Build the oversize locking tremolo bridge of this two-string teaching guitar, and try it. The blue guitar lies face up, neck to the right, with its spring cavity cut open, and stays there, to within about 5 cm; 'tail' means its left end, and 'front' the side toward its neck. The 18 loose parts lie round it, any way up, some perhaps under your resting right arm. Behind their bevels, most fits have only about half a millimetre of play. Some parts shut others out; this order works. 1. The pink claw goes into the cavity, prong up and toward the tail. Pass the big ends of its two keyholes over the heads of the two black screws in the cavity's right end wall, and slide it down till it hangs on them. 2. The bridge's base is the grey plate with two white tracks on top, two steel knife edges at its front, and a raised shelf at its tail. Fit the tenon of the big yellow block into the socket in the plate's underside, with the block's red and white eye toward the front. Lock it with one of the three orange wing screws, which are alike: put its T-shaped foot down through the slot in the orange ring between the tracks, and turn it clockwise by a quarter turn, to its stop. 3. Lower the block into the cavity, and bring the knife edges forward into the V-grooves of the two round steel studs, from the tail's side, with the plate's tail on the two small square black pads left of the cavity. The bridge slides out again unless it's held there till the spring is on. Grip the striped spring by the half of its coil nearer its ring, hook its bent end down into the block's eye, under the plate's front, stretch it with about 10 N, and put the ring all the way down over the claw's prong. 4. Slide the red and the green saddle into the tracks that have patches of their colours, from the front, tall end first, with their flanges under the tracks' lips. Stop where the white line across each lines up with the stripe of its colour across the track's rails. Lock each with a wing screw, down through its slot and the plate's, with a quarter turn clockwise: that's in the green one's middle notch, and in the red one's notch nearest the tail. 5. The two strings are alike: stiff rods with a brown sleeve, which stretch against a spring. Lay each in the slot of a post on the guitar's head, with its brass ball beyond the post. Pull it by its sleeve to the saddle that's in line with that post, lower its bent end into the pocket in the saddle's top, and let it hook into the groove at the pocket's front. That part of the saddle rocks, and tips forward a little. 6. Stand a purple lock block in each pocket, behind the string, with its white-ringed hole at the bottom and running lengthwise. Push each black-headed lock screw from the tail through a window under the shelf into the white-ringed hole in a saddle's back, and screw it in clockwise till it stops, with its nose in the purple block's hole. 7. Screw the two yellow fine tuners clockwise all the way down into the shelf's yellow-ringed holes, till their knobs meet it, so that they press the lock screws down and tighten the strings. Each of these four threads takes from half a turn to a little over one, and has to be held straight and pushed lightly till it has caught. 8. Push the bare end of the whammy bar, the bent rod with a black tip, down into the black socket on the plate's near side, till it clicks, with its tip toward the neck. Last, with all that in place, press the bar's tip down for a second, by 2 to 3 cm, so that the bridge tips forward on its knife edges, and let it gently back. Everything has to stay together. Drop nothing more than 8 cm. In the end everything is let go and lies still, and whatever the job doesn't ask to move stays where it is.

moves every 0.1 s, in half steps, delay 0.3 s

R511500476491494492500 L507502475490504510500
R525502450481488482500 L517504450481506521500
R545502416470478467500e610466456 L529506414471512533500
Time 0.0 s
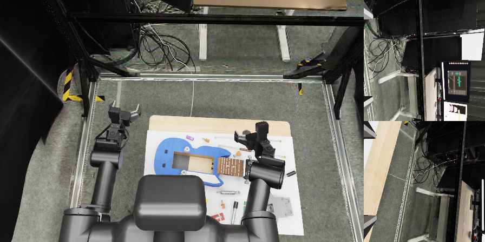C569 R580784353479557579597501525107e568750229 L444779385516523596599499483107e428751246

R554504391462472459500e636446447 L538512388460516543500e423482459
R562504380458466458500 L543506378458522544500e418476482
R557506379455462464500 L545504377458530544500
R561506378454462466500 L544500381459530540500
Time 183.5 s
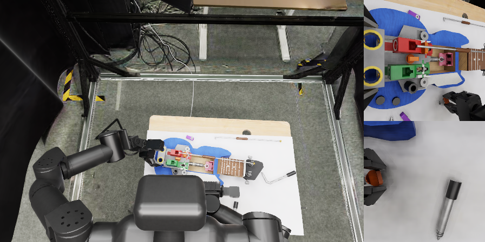C569 R543836275509599486497486401027e584746232 L484812325560580492486500401088e396720282

R500504500
R500510498
R501512496
R501512496498500498490
R500508498
R500500500
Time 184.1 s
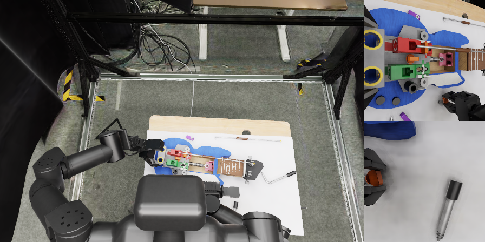C569 R543838275509599486497487401027e584746231 L484812325560580492486500401088e396720282

hold
R500498500
hold
hold
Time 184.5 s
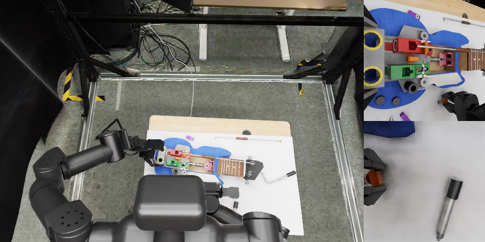C569 R543838274510599486497486401027e583746231 L484812325560580492486500401088e396720282

R502500500500500500514
R502500502500500500512
R502500502500500500509
hold
hold
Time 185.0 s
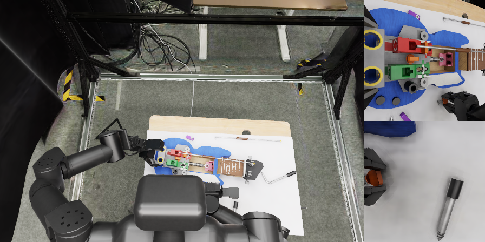C569 R543838274509599486497486401036e583746231 L484812325560580492486500401088e396720282

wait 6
R500500500503498523500
R498498500504494546500
R511496494506494550500
R510496494506494550500
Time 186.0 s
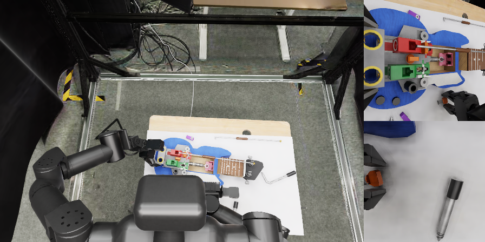C569 R542838275505599486498486401037e585745231 L484812325560580492486500401088e396720282

R510498492506496550500
R513500495506496550500
R514504493504494548500
R513506495504494548500e498504508
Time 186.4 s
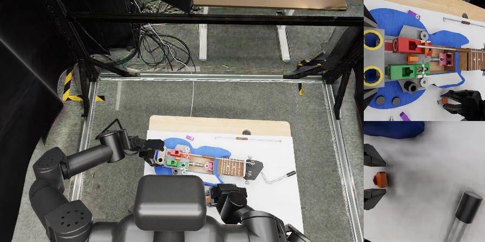C569 R540837275462592491509494401037e599736225 L484812325560580492486500401088e396720282

R513506499502496527500e489510504
R510508502
R498500502500500500463
R496500499500500500463
